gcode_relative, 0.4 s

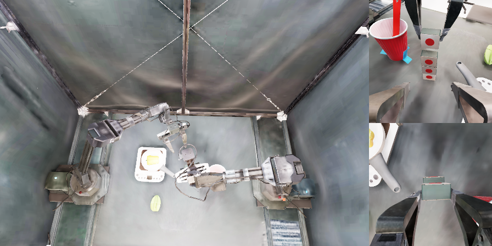R 60 -36 147, 45 14 -88, 32 -95 1, 35. L 160 14 144, -76 -38 -53, -46 89 2, 58. Camera -220 5 1234, 43 -1 -90, 2 -100 2

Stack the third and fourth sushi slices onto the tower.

T1 G91 G1 X4.5 Y1.7 Z-6.1 A0.0 B0.0 C0.0 S21.8
T2 G91 G1 X0.0 Y0.0 Z0.0 A0.0 B0.0 C0.0 S58.3
